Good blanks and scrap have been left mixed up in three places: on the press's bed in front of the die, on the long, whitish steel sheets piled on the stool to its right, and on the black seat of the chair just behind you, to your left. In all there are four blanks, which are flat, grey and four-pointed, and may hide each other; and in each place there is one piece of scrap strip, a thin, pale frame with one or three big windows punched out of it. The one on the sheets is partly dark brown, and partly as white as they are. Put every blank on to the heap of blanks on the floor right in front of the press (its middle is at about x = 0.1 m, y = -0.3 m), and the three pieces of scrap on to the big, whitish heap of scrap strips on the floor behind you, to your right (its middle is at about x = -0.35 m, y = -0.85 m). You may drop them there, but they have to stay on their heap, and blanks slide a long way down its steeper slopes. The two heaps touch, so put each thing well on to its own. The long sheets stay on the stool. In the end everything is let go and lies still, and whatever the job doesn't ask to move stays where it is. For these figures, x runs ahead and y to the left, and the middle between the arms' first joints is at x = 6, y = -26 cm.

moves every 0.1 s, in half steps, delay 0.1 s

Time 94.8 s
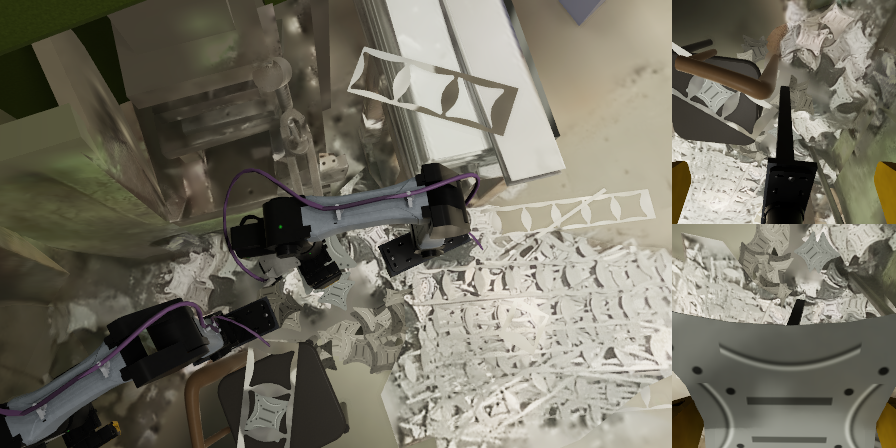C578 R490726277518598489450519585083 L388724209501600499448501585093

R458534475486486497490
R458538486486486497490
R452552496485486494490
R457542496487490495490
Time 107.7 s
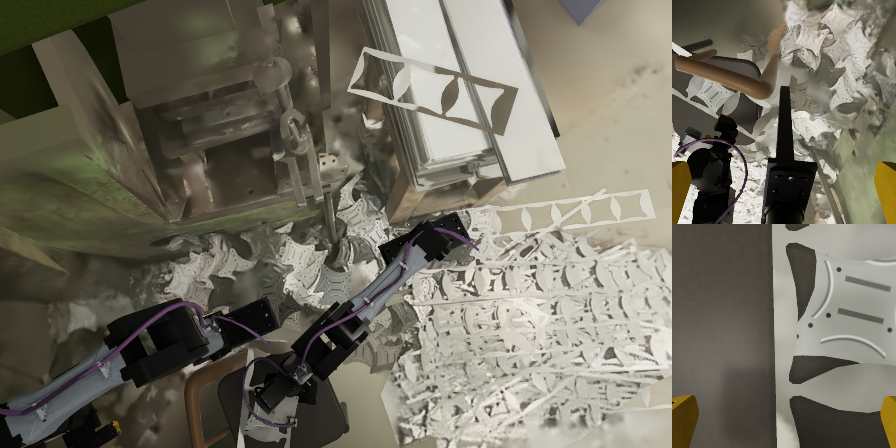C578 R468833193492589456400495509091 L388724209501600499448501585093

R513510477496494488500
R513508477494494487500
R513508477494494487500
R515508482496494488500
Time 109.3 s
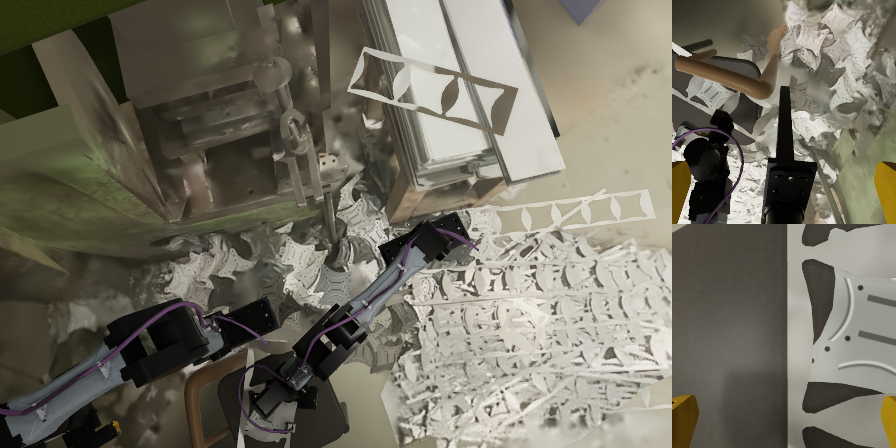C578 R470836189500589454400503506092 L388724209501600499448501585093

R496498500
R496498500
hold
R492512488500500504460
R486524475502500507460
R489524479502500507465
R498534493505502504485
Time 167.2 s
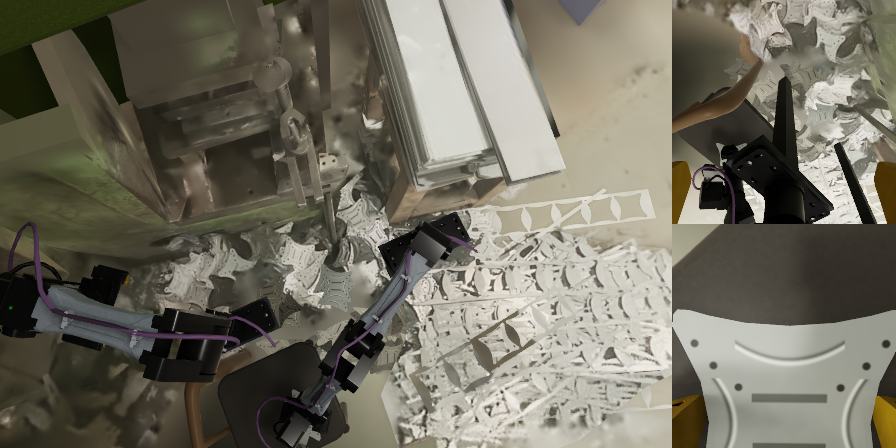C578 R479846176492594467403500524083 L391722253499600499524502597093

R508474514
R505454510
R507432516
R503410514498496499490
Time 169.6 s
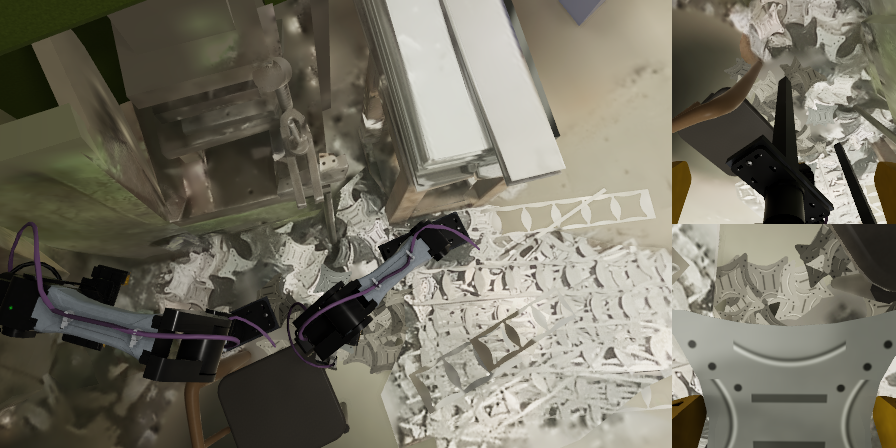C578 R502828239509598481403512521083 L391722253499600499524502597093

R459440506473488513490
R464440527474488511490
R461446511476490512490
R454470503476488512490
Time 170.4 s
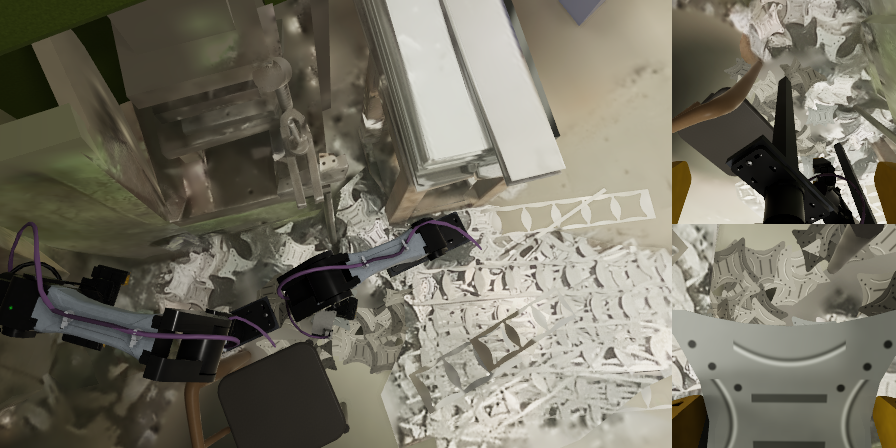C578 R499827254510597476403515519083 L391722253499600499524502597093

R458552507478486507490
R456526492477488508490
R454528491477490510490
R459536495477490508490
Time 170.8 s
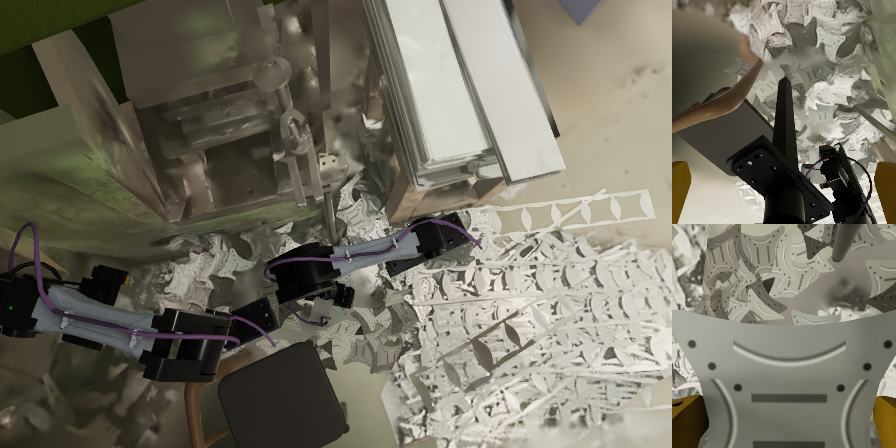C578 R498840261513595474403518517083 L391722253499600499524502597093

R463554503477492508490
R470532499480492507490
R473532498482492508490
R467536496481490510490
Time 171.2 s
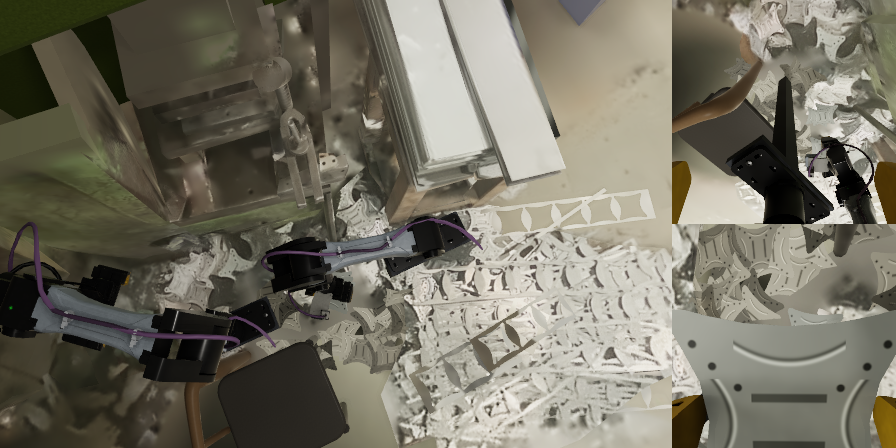C578 R498851265515594471403520516083 L391722253499600499524502597093

R466554500479492509490
R475534499482494508490
R481534499482492508490
R475538497484490509490
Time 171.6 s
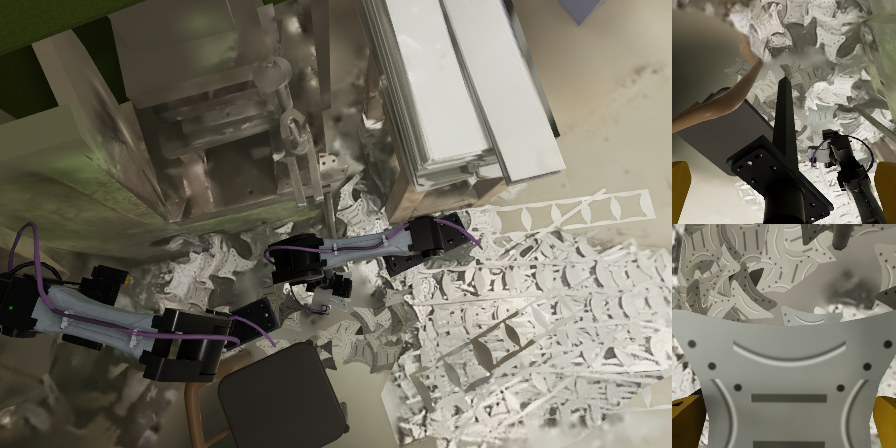C578 R497861268514594469403520515083 L391722253499600499524502597093

R475556503484490509490
R477534500484492507490
R466512504493484512490
R447500505502474518490
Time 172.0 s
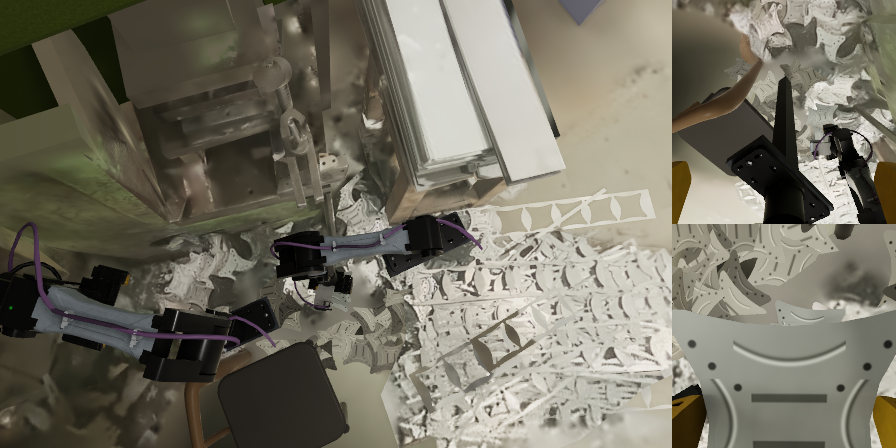C578 R498872271513594468402518512083 L391722253499600499524502597093

R457508522508472524490
R470518538511474526490
R485520544511478526490
R485512533507482522490
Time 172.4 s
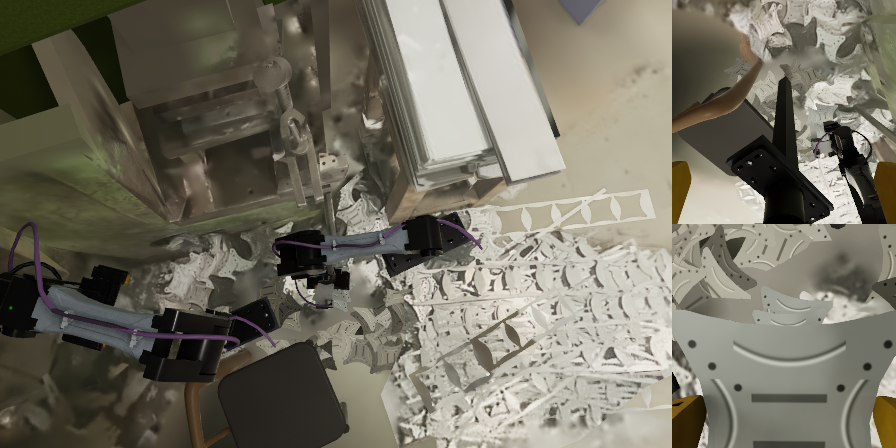C578 R496875274510596473401511503083 L391722253499600499524502597093

R476510523503486520490
R463508512500488522490
R458508509498492523490
R458506509498492521490
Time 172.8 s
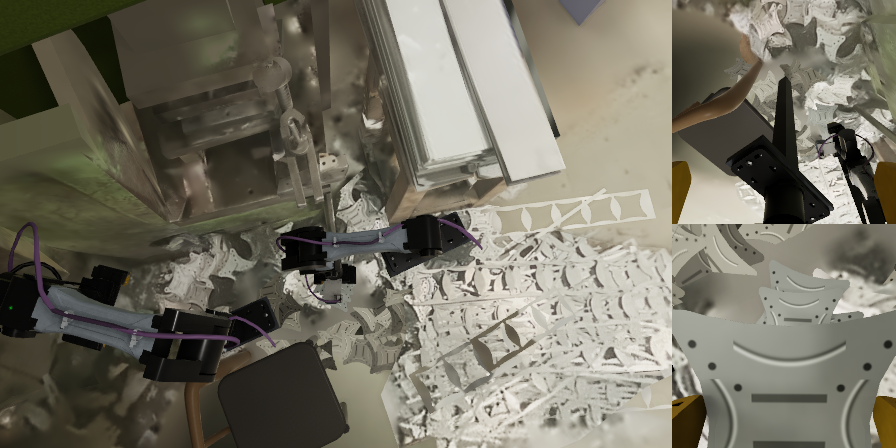C578 R501880279508597477400508498083 L391722253499600499524502597093

R454504508496494520490
R448502506496494520490
R451500505497494518490
R451500505497494518490
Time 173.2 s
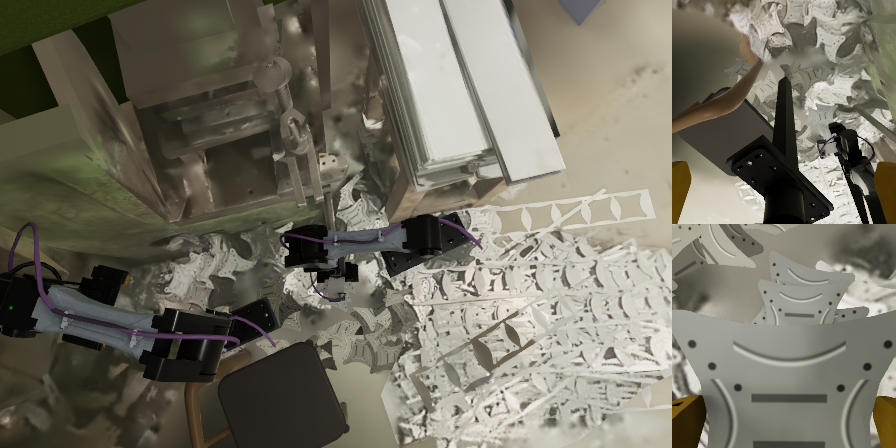C578 R503883281505597478400504496083 L391722253499600499524502597093

R454498503498494516490
R452494501496496516490
R451490500497496514490
R447486499497496514490
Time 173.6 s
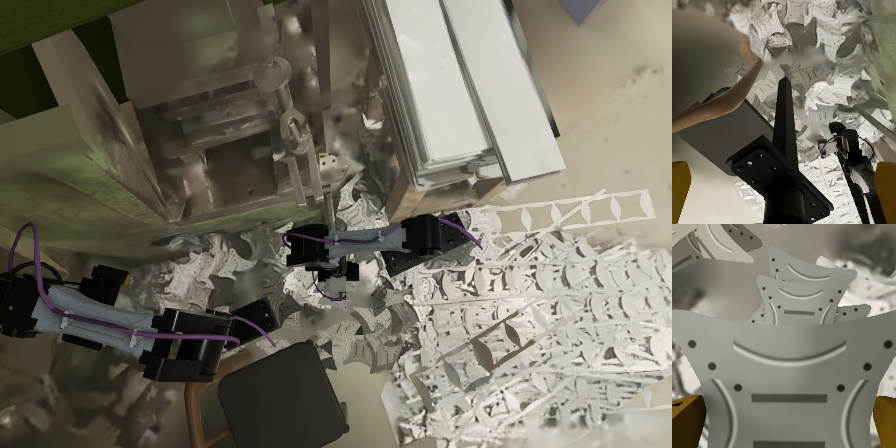C578 R503885282504598479400503496083 L391722253499600499524502597093

R447486499496496516490
R449486498497496514490
R449486498497496514490
R454486497496498511490
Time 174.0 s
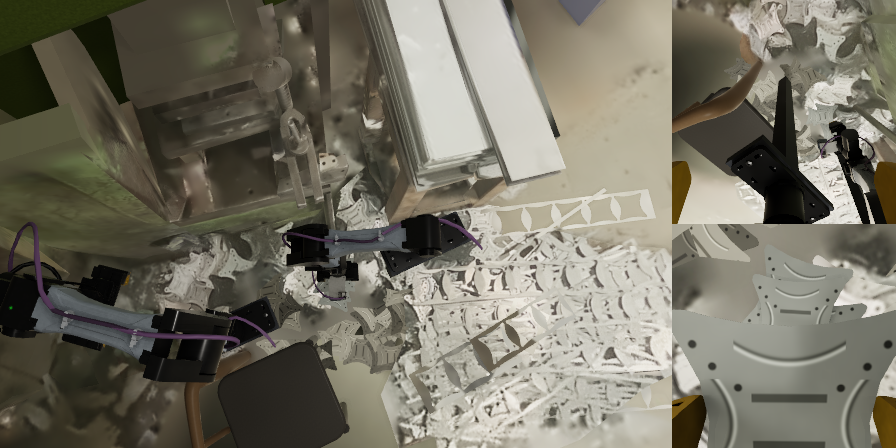C578 R502885282502598479400501495083 L391722253499600499524502597093

R457486496496498509490
R459486495496500509490
R464488494497500507490
R472490494495500507490
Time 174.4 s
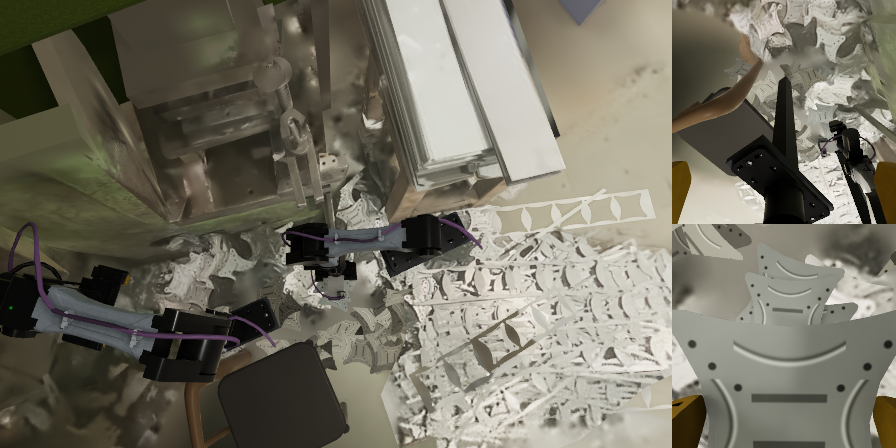C578 R500884283500598479400499494083 L391722253499600499524502597093

R487494495
R500498496
R508502497
R507502498
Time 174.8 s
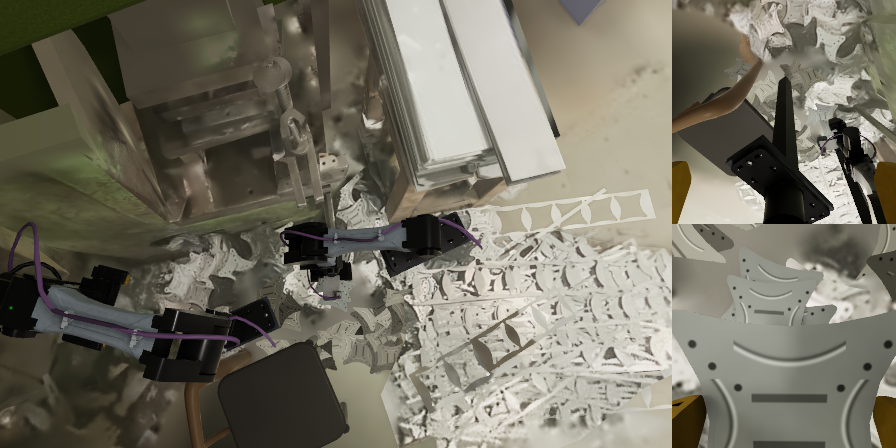C578 R496883282497597477400496494083 L391722253499600499524502597093

R507502498
R506502500
R506502500
R506502500
R506502500
R506502500
R506502500
R506502500
R506502500
R506502500
R506500500501500498514
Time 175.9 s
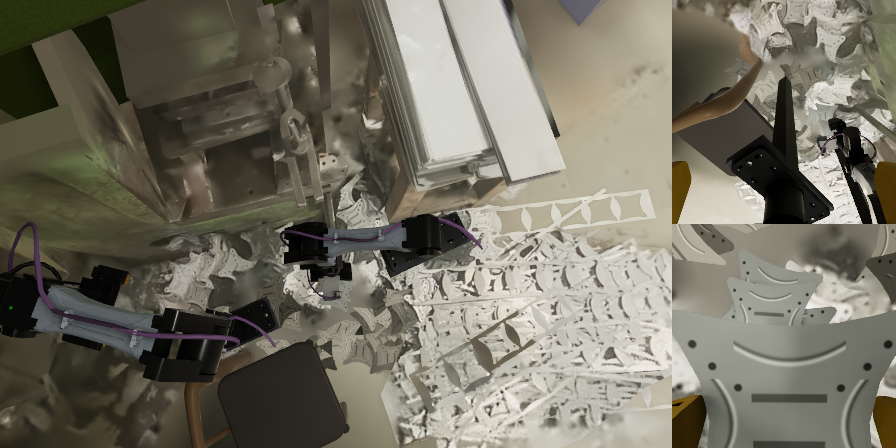C578 R496883282497597477400496494083 L391722253499600499524502597093

R506500500501500498510
R504496500501500498508
R504494500
R504476500
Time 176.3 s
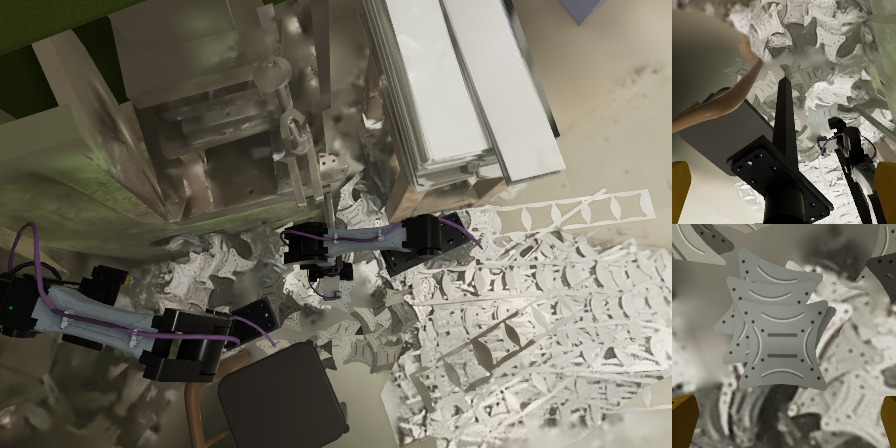C578 R496883282497597477400496494091 L391722253499600499524502597093

R504460500
R496438500
R474426501502500507500
R461430500501500509500
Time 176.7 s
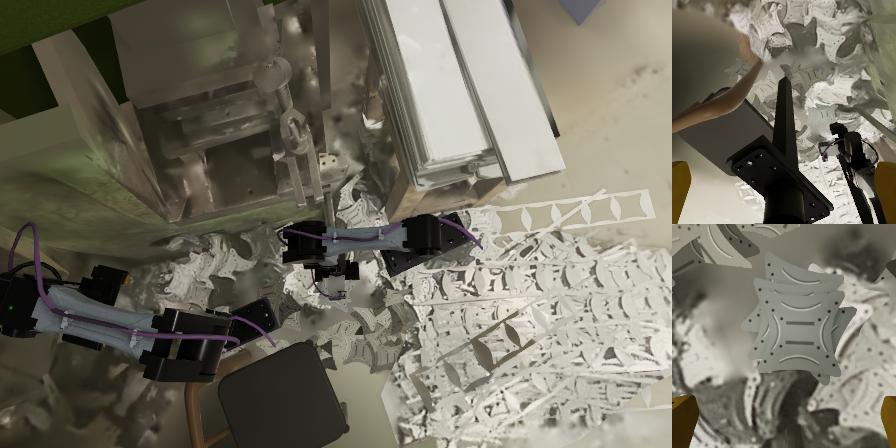C578 R502878282503597477400501494091 L391722253499600499524502597093

R461438500502500511500
R472462500501500509500
R483478500
R487490499
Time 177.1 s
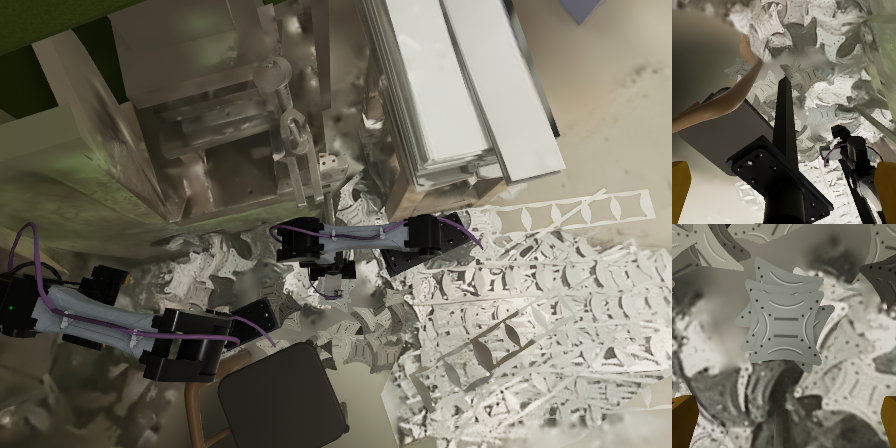C578 R498869282500597477400498494091 L391722253499600499524502597093

R489492500
R489492500
R487492499
R487492499
R485494501
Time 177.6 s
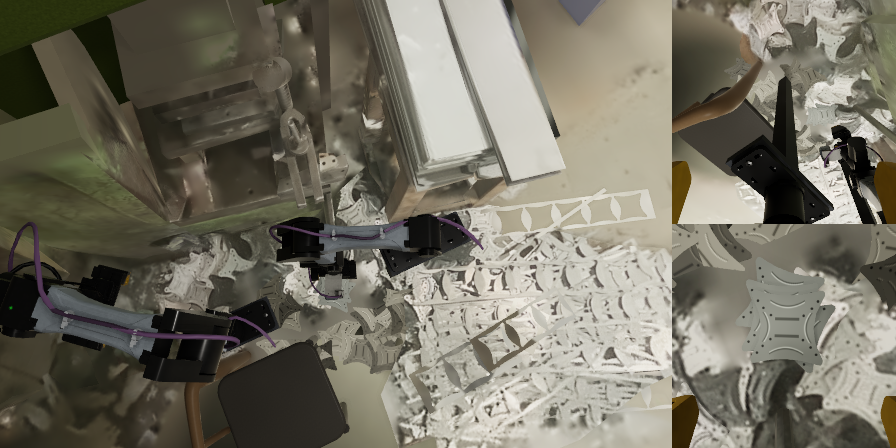C578 R499869282500597477400498494091 L391722253499600499524502597093

R489496500
R496498500
hold
hold
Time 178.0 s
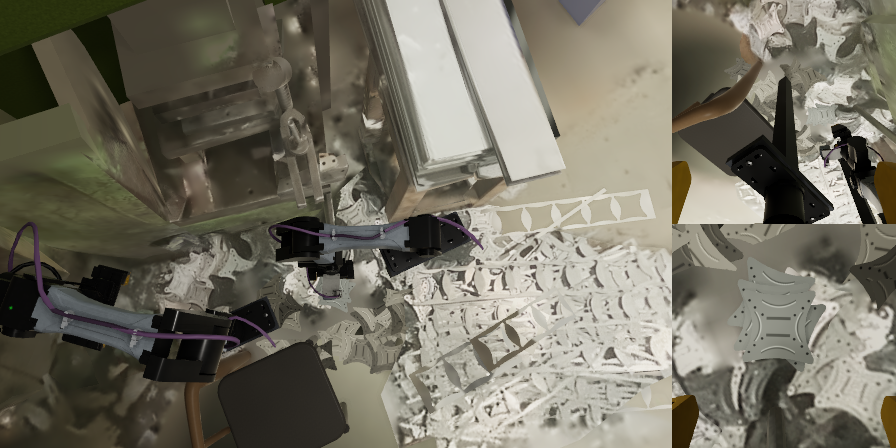C578 R496868282498597477400496494091 L391722253499600499524502597093

hold
hold
hold
hold
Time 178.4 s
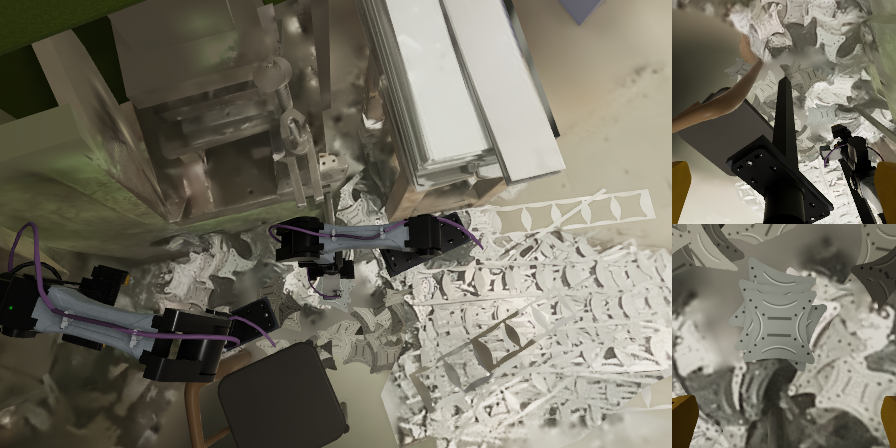C578 R497868282498597477400496494091 L391722253499600499524502597093

hold
hold
hold
hold
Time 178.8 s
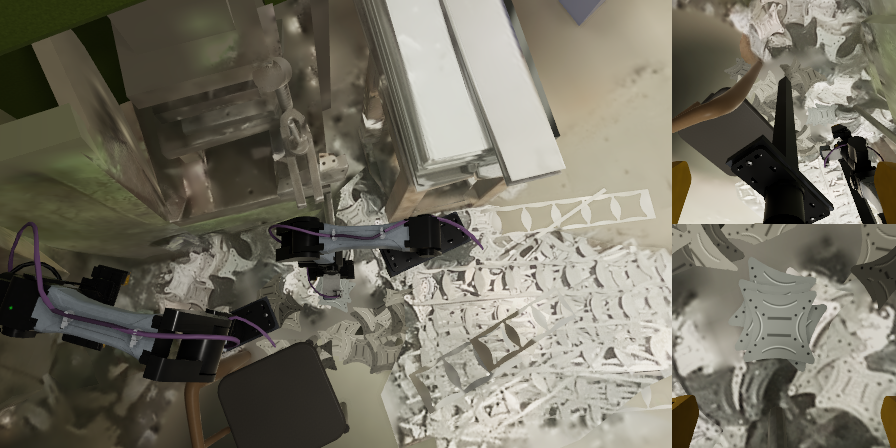C578 R497868282498597477400496494091 L391722253499600499524502597093

hold
hold
hold
hold
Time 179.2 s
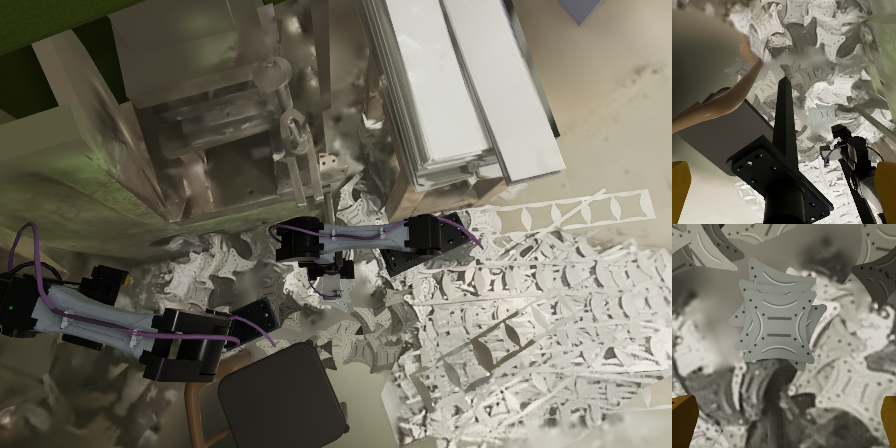C578 R497868282498597477400496494091 L391722253499600499524502597093

done
